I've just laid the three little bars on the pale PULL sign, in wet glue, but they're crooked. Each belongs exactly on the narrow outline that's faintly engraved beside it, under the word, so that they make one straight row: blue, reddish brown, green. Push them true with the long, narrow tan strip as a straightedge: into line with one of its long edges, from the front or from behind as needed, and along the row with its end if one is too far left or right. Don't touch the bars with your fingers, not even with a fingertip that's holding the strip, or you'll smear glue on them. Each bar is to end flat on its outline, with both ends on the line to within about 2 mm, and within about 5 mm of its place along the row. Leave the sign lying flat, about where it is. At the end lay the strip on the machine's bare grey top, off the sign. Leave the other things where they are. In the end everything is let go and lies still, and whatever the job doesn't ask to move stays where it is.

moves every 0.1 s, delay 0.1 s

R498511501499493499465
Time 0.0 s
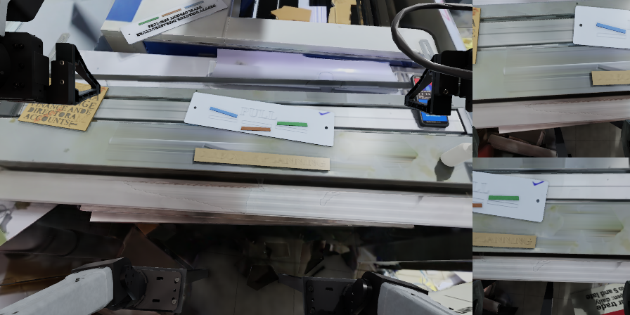C565 R567569306500589545600503495098 L433566312504587549600500492099

R495522503498485498465
R490539505497472497483
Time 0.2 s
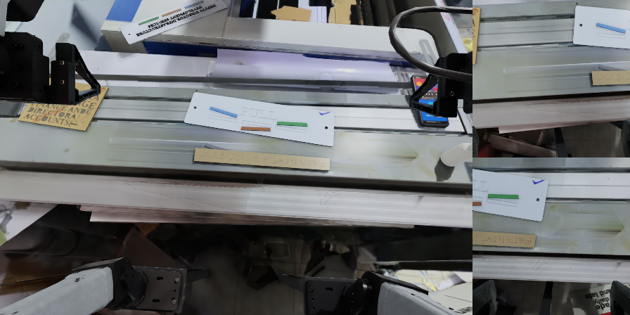C565 R567572306499590544600502498073 L433566312504587549600500492099

R485548506497462496500
R482556505497454496500
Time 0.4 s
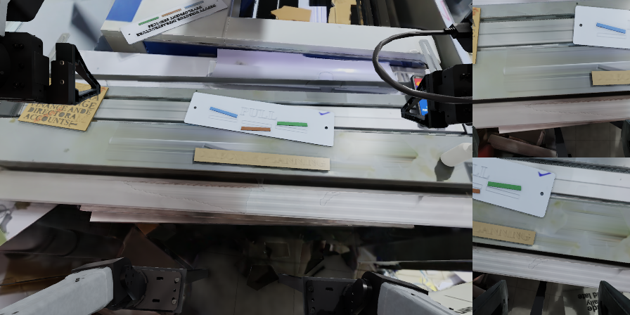C565 R566579307495591541599501512064 L433566312504587549600500492099

R481559505497449496500
R480562506497447496500
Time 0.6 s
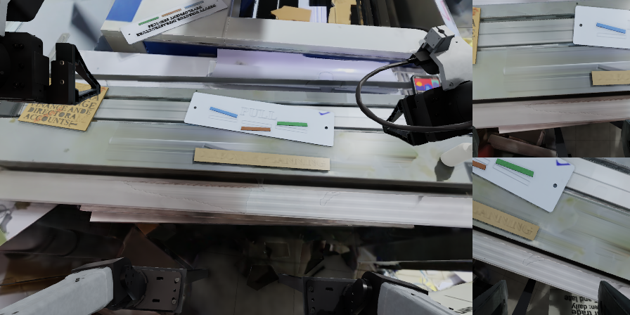C565 R564589308488592536594499533064 L433566312504587549600500492099

R480565507497445496500
R480565507497445496500
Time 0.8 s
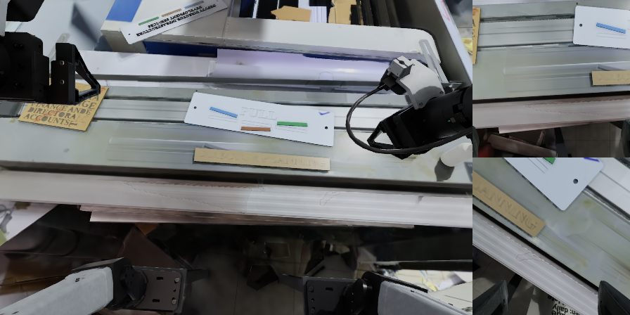C565 R562600309482594529583499556064 L433566312504587549600500492099

R479564506497444496500
R480561505497446497500
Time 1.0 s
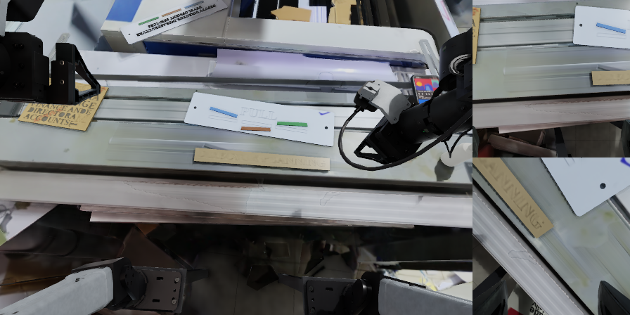C565 R559611311477595520565499576064 L433566312504587549600500492099

R482557504497449497500
R486544503499459498500
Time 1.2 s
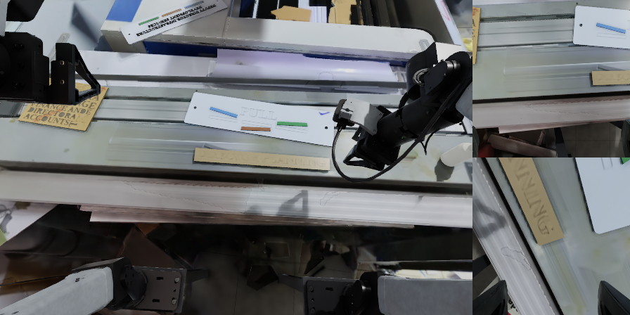C565 R556622312474596511542501591064 L433566312504587549600500492099

R489533501499468498500
R495518500500480498500
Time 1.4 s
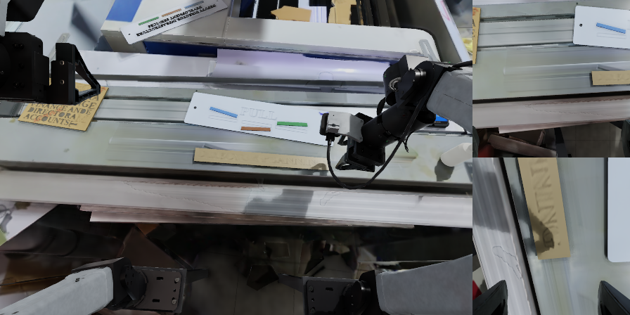C565 R554629312473596504522502597064 L433566312504587549600500492099

R497509500501489499500
R499504500501495500500
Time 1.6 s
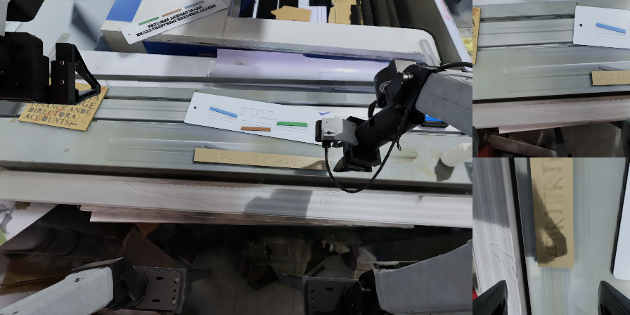C565 R553632312474597501513502599064 L433566312504587549600500492099

R499502499
R499502499
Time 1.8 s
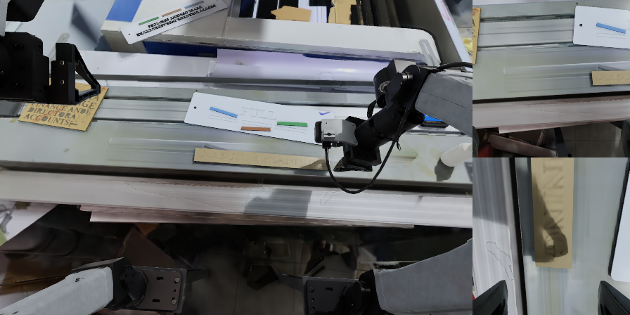C565 R553632313474597501510501599064 L433566312504587549600500492099

R499502499
R499502499
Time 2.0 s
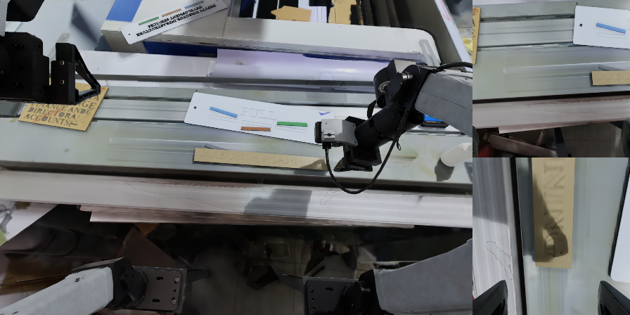C565 R553632313474597501509501600064 L433566312504587549600500492099

R499502499
R499502499
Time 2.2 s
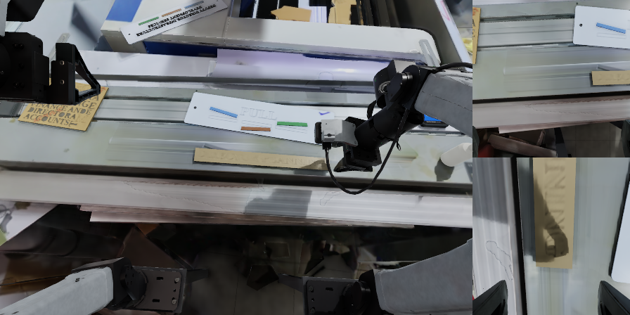C565 R553632313474597501509501600064 L433566312504587549600500492099

hold
hold
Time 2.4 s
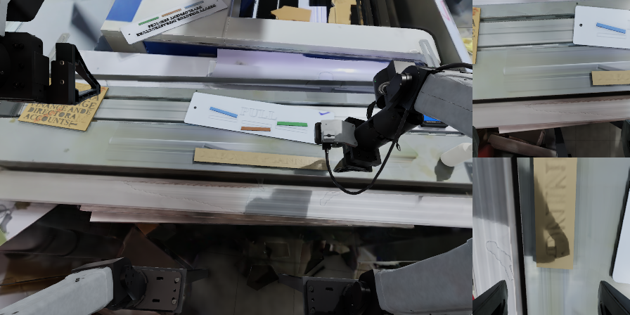C565 R553632312474597501509502600064 L433566312504587549600500492099

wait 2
R496507502
R493513503
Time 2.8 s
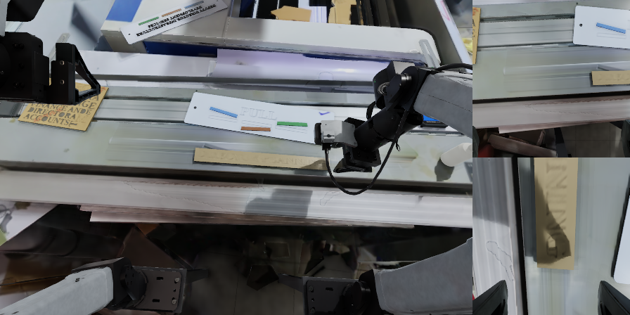C565 R553633313474597501509501600064 L433566312504587549600500492099

R493513501
R493512499
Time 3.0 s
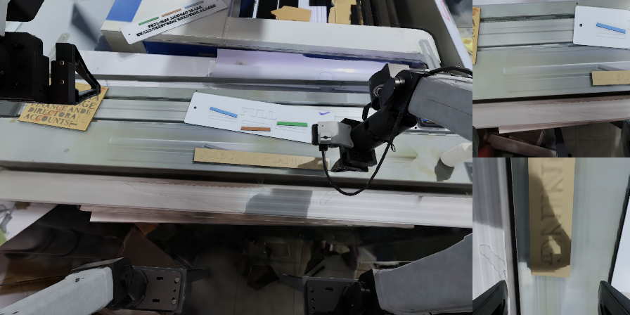C565 R552635313474597501508501600064 L433566312504587549600500492099

R495510500
R495508500
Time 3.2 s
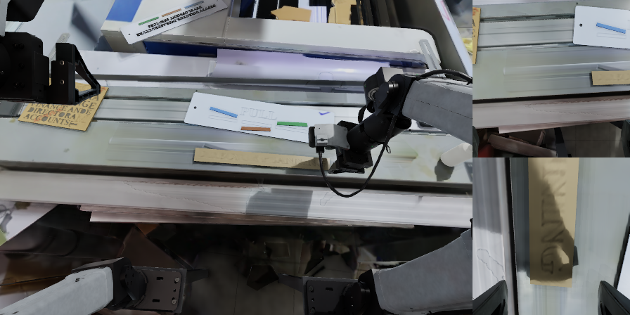C565 R551637313474597501507501600064 L433566312504587549600500492099

R496508499
R497507500
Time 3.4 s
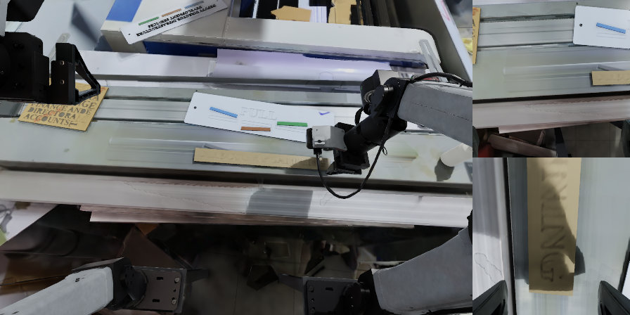C565 R550639313474597501507501600064 L433566312504587549600500492099

R497507499
R497507499
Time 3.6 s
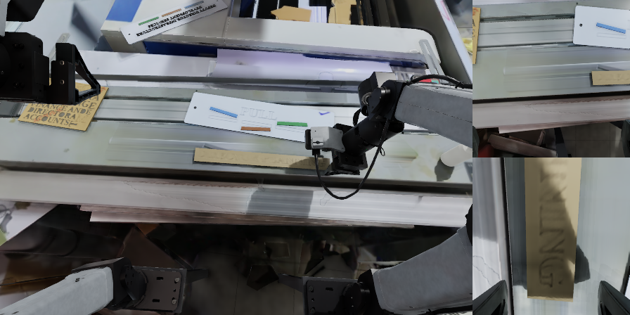C565 R550640313474597501507501600064 L433566312504587549600500492099

R497507500
R497506500
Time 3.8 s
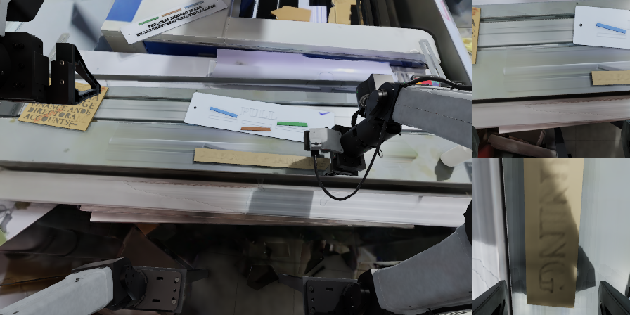C565 R550641313474597501507501600064 L433566312504587549600500492099

R498504499
R499501499
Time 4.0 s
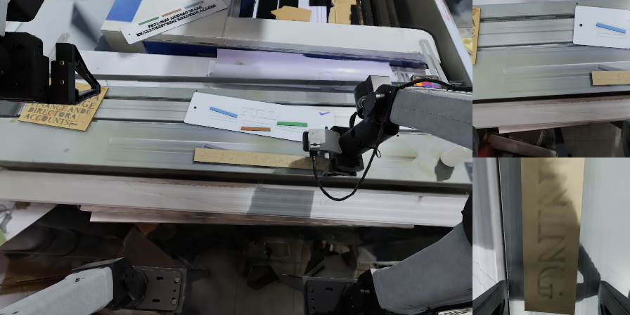C565 R549642313474597501507501600064 L433566312504587549600500492099

hold
hold
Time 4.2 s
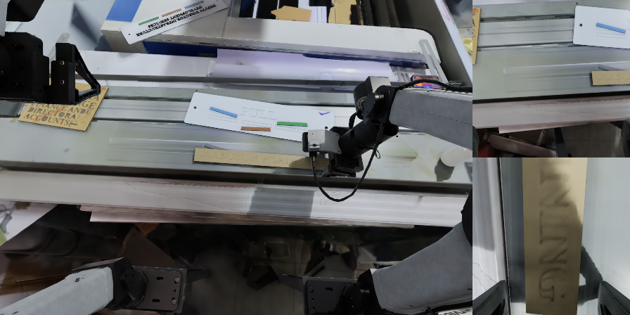C565 R549643313474597501507501600064 L433566312504587549600500492099

hold
R499500500500502500460
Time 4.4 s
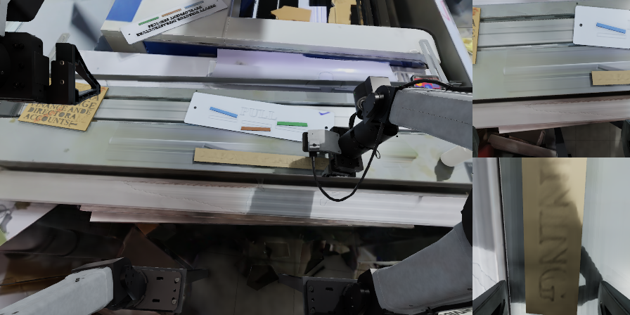C565 R549643313474597501508502600064 L433566312504587549600500492099

R499500500500501500460
R499500500500501500460
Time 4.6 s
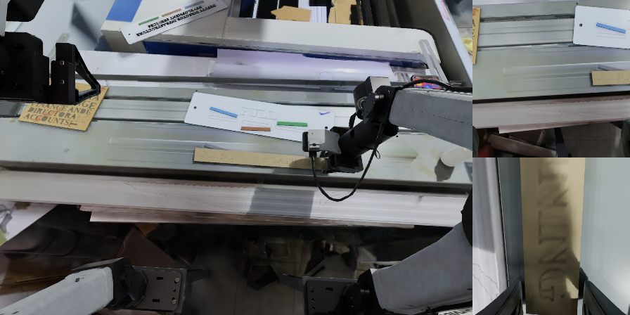C565 R549643313474597501509502600039 L433566312504587549600500492099

R500499500500500500467
R500499500500500500467
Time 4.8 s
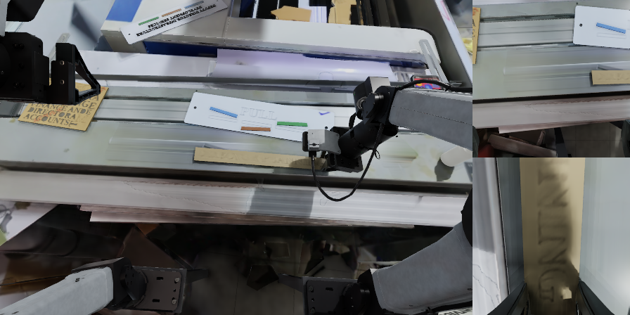C565 R549643313474597501509502600034 L433566312504587549600500492099

R500499500500500500467
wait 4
R500488501
R500477501
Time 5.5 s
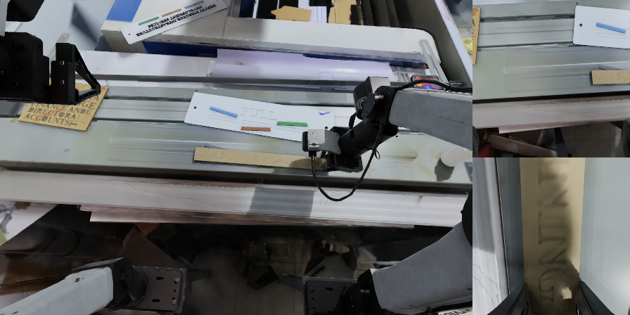C565 R549643313474597500510502600034 L433566312504587549600500492099

R501463508
R503451521507500499490
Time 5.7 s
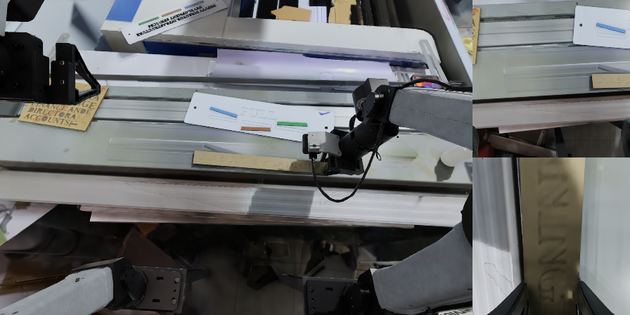C565 R549641310473596495510508599034 L433566312504587549600500492099

R507457548513502498490
R509470565514504497490
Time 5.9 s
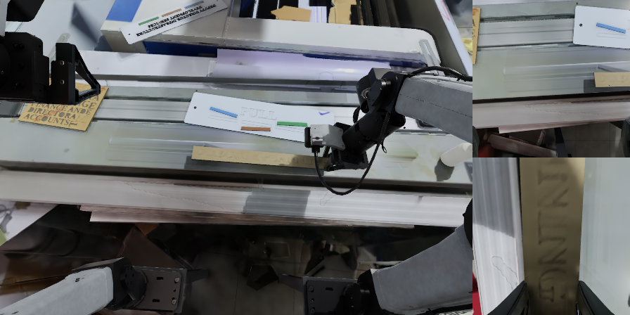C565 R549635313474596496510506599034 L433566312504587549600500492099

R511483574512506497490
R513495572508507498490
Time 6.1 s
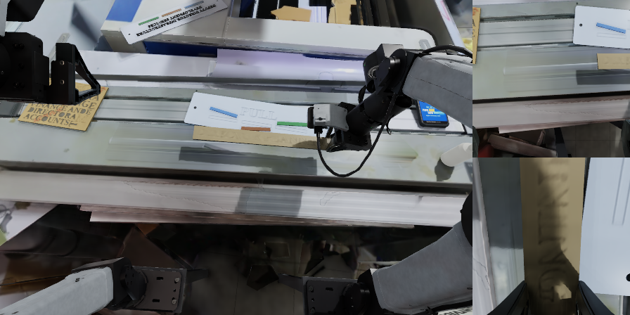C565 R550630324475597505512497599034 L433566312504587549600500492099

R513499567507507498490
R513497565508507497490
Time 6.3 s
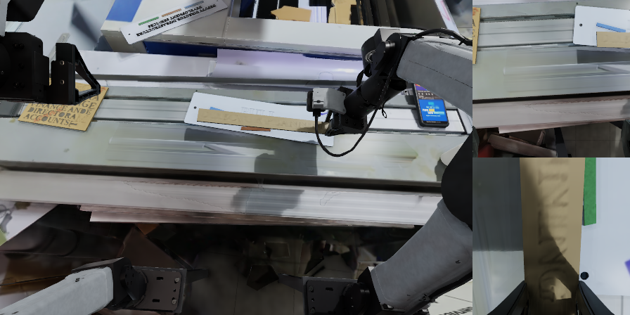C565 R552631336476597509514494599034 L433566312504587549600500492099

R511504546507506498490
R508513529505504498490
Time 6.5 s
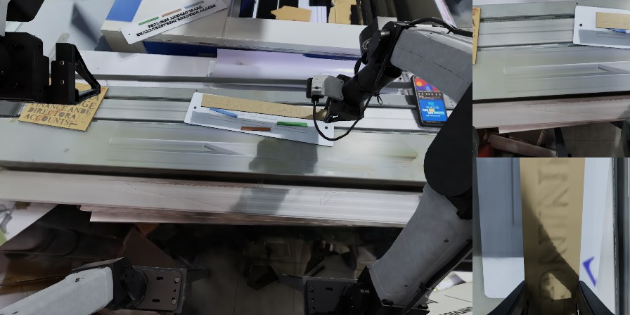C565 R553632345477596513517491598034 L433566312504587549600500492099

R506518515502503499490
R505519509
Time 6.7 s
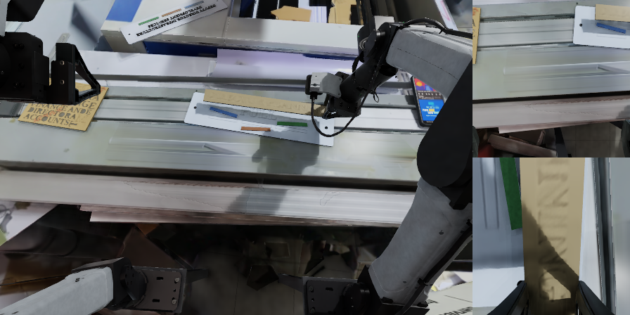C565 R553634349477596516519489598034 L433566312504587549600500492099

R504513505
R504508501
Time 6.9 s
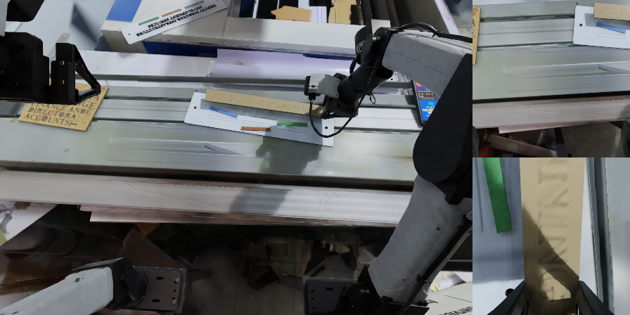C565 R554637350478596517520488597034 L433566312504587549600500492099

R504505500
R504504501
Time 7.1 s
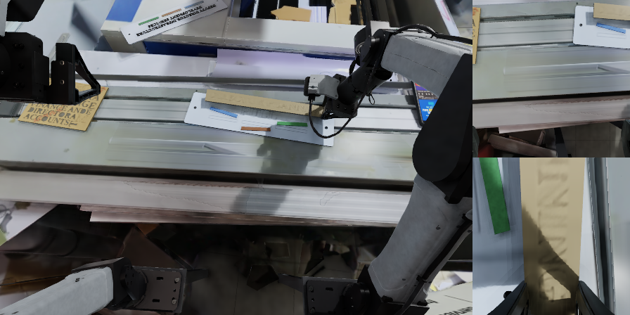C565 R554637350478596517520488597034 L433566312504587549600500492099

R504504501
R503504501
R503504501
R502502501
